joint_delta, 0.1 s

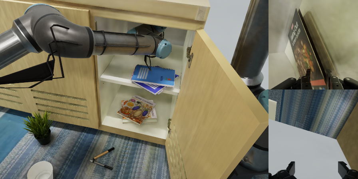R joints 15 -99 91 -91 -64 -71, 364 -852 870, 47 -2 -88, 2 100 -1, 88. L joints 28 -21 35 -116 -47 198, 713 -179 490, 67 19 -72, -69 -19 -70, 33. Camera -326 -4 1006, 77 -13 -63, -11 -99 6

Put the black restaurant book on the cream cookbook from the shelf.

L500499501499500500499
